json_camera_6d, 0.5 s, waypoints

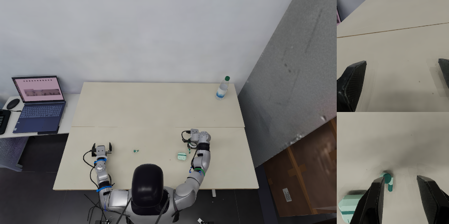R 151 223 1175, 0 45 89, 100 9 -5, 34. L -417 204 1178, -19 -70 69, 96 0 26, 82. Camera 1150, 2 -52 -85
{"right": {"position": [0.151, 0.223, 1.175], "rotation": [0.099, -0.888, 0.449, 0.995, 0.087, -0.048], "gripper": 0.034}, "left": {"position": [-0.417, 0.204, 1.178], "rotation": [0.185, -0.715, -0.674, 0.965, 0.001, 0.263], "gripper": 0.082}}

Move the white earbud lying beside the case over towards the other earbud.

{"right": {"position": [0.139, 0.226, 1.174], "rotation": [0.086, -0.842, 0.532, 0.996, 0.082, -0.032], "gripper": 0.033}, "left": {"position": [-0.417, 0.204, 1.178], "rotation": [0.184, -0.715, -0.674, 0.965, 0.001, 0.263], "gripper": 0.082}}
